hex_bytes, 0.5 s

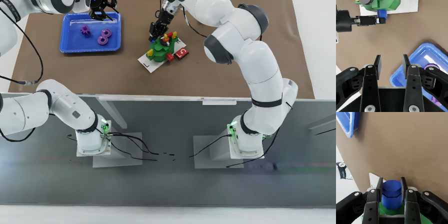R -73 966 739, -52 71 -48, 54 71 45, 34. L -233 740 693, 37 90 21, -69 42 -59, 37. Camera 1001, 1 95 31, 100 -1 0

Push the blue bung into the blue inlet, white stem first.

8047FC8028068028097608008008007FF7FD7FA957
